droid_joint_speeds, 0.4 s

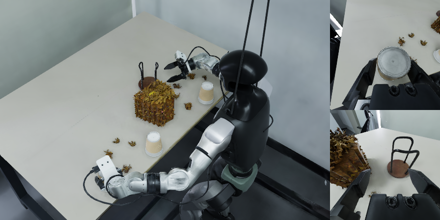R joints -55 -29 -1 50 10 13 58, 436 -132 99, 62 70 -37, 74 -67 -3, 82. L joints -12 66 28 40 -18 21 -66, 277 406 85, 77 -23 -59, -27 -96 3, 59. Camera -321 786 1145, 44 -52 -73, -76 -65 0

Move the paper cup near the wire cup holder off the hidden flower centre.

[0.00, 0.00, 0.00, 0.00, 0.00, 0.00, 0.00, 0.00, -0.13, -0.08, -0.03, 0.37, 0.10, -0.23, 0.10, 0.31]
